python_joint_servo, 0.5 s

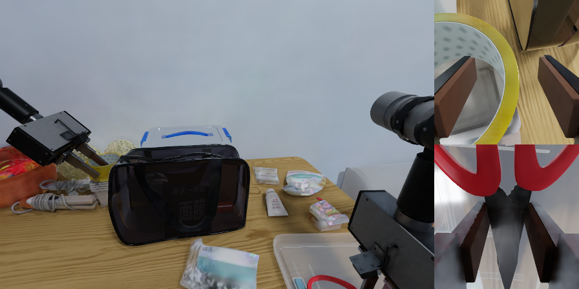R joints 37 69 -6 -111 125 85 -7, 339 -256 24, 0 0 -100, 100 6 0, 23. L joints -29 45 1 -88 -140 76 41, 571 306 126, 0 -70 -71, -100 0 0, 40. Torso joints 237. Base. Camera 119 1 389, 92 1 -39, 2 -100 1
right.servo_j([0.645, 1.198, -0.101, -1.946, 2.177, 1.492, -0.117])
right.gripper.move(0.023)
left.servo_j([-0.505, 0.791, 0.018, -1.533, -2.452, 1.329, 0.723])
left.gripper.move(0.040)
torso.move(0.237)
base.move(0.000, 0.000, 0.000)

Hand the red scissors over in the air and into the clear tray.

right.servo_j([0.654, 1.200, -0.115, -1.945, 2.180, 1.482, -0.123])
right.gripper.move(0.000)
left.servo_j([-0.501, 0.791, 0.019, -1.540, -2.449, 1.322, 0.722])
left.gripper.move(0.039)
